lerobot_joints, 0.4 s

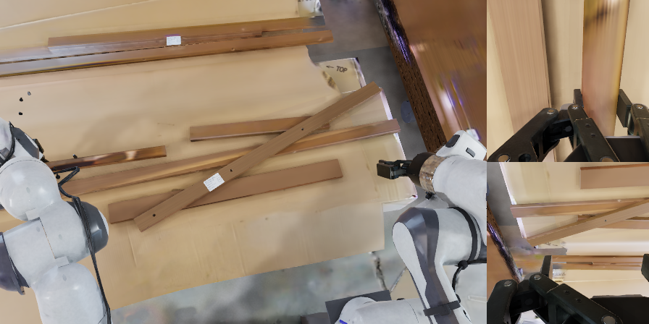R joints -4 -62 -8 -159 -4 127 -8, 354 -400 407, 50 -2 -87, 2 100 -1, 88. L joints -1 46 28 -90 -27 130 127, 647 591 51, 0 -1 -100, 100 -2 0, 36. Camera 97 19 1260, 35 -6 -93, -18 -98 0
{"right_j1.pos": -4.1, "right_j2.pos": -62.4, "right_j3.pos": -8.4, "right_j4.pos": -159.3, "right_j5.pos": -4.0, "right_j6.pos": 127.4, "right_j7.pos": -8.5, "right_grip.pos": 100, "left_j1.pos": -0.8, "left_j2.pos": 46.4, "left_j3.pos": 28.1, "left_j4.pos": -90.4, "left_j5.pos": -27.2, "left_j6.pos": 130.2, "left_j7.pos": 127.4, "left_grip.pos": 41}

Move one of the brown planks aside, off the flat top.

{"right_j1.pos": -4.1, "right_j2.pos": -62.4, "right_j3.pos": -8.4, "right_j4.pos": -159.3, "right_j5.pos": -4.0, "right_j6.pos": 127.4, "right_j7.pos": -8.5, "right_grip.pos": 100, "left_j1.pos": 0.1, "left_j2.pos": 48.9, "left_j3.pos": 27.4, "left_j4.pos": -88.7, "left_j5.pos": -27.8, "left_j6.pos": 131.0, "left_j7.pos": 127.7, "left_grip.pos": 0}
